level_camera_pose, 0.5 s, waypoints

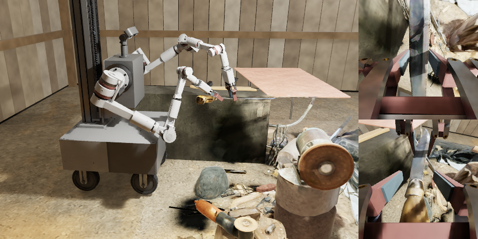R 233 525 1814, 71 59 38, 46 1 -89, 63. L 329 532 1850, 28 95 10, 30 1 -95, 38. Camera 1114, 0 34 94, 100 0 0
R558631704571559538546501411063 L582633713528595510530501405038

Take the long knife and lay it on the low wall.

R553617690571559538547500412064 L583632712529595509530500405000
